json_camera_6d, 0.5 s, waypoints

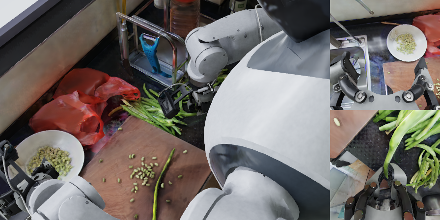R 99 5 1113, 0 61 79, -34 -75 57, 8. L -310 154 824, -63 -5 78, 64 -61 47, 121. Camera 966, 0 -61 -79
{"right": {"position": [0.099, 0.005, 1.113], "rotation": [-0.940, 0.272, -0.205, -0.341, -0.746, 0.572], "gripper": 0.008}, "left": {"position": [-0.310, 0.154, 0.824], "rotation": [-0.450, -0.789, -0.418, 0.635, -0.612, 0.471], "gripper": 0.121}}

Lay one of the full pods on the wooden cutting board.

{"right": {"position": [0.006, 0.057, 1.072], "rotation": [-0.993, 0.091, -0.076, -0.119, -0.789, 0.602], "gripper": 0.004}, "left": {"position": [-0.310, 0.154, 0.824], "rotation": [-0.450, -0.789, -0.418, 0.635, -0.612, 0.471], "gripper": 0.121}}
